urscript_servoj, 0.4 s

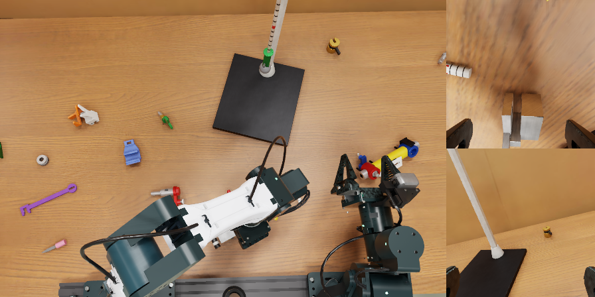R joints -3 1 1 -1 -5 16, 243 -248 210, 100 3 0, 2 -96 -27, 93. L joints -61 110 71 -64 -3 2, 146 7 50, -8 22 -97, -89 -45 -3, 69. Camera 34 43 928, 32 -1 -95, -3 -100 0
servoj([-0.0456, 0.0189, 0.0192, -0.0100, -0.0934, 0.2740]) # right
rq_move(0) # right
servoj([-1.0577, 1.9249, 1.2359, -1.1207, -0.0457, 0.0390]) # left
rq_move(66) # left

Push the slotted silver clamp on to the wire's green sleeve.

servoj([-1.0420, 1.9438, 1.1516, -1.0504, -0.0199, 0.0544]) # left
rq_move(67) # left
